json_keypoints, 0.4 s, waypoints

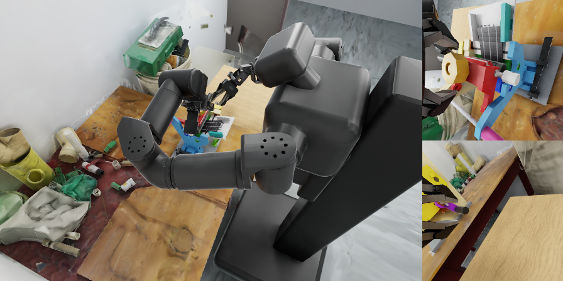R 374 -277 82, 41 70 -59, -78 -6 -62, 33. L 360 -86 243, 20 -48 -85, 95 30 5, 78. Camera -1 540 1028, 25 -52 -82, -90 -44 0
{"right": {"points": [325.3, -360.5, 152.7, 395.2, -275.1, 98.5, 353.4, -278.5, 65.6]}, "left": {"points": [336.5, -28.0, 345.7, 406.8, -71.0, 245.6, 313.3, -100.4, 240.7]}}

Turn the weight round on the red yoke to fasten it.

{"right": {"points": [325.4, -360.5, 152.8, 395.3, -275.0, 98.6, 353.4, -278.4, 65.6]}, "left": {"points": [330.3, -30.2, 344.9, 404.2, -65.2, 244.3, 314.6, -105.0, 240.2]}}
